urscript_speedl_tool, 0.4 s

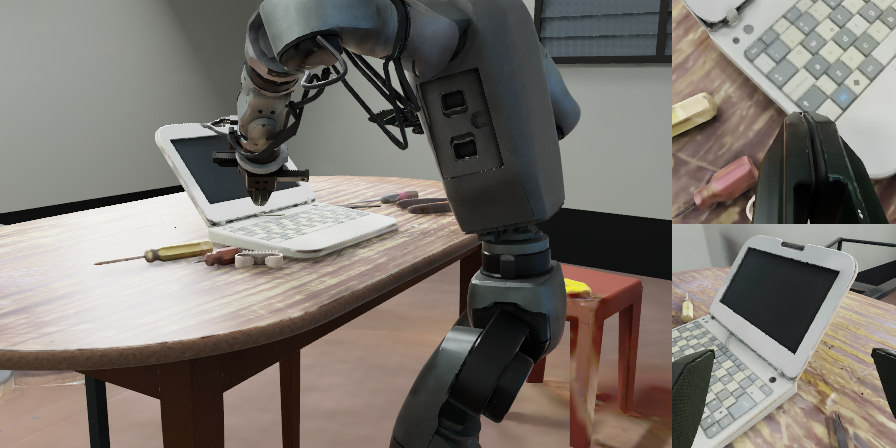R 81 87 1272, -96 8 -27, -27 4 96, 81. L -103 173 961, -9 72 68, 99 1 12, 0. Camera 253, 0 21 98, 100 0 0

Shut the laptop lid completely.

speedl(in_tool([0.000, 0.000, -0.001, 0.00, 0.00, 0.00]), a=5) # right
rq_move(0) # right
speedl(in_tool([-0.111, -0.009, -0.102, -0.09, -0.29, 0.08]), a=5) # left
rq_move(255) # left
